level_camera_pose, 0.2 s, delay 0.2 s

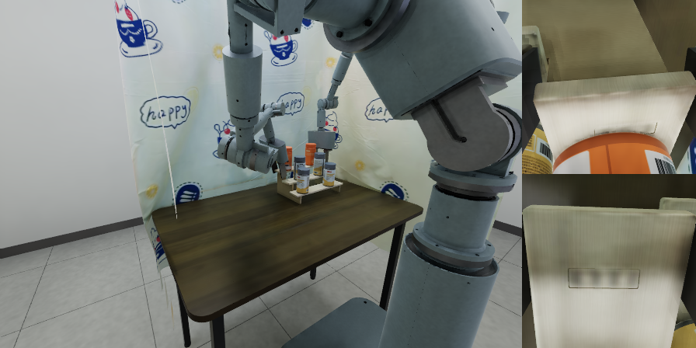R 315 311 1170, 5 100 -4, 57 -6 -82, 57. L 87 312 1026, 25 92 30, -54 -12 83, 58. Camera 430, 0 30 95, 100 0 0
R579578543505600496557494418057 L522578506525592530446488583058

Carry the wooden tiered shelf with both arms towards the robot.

R579579543506600497555494416038 L522579507525592530446488583038
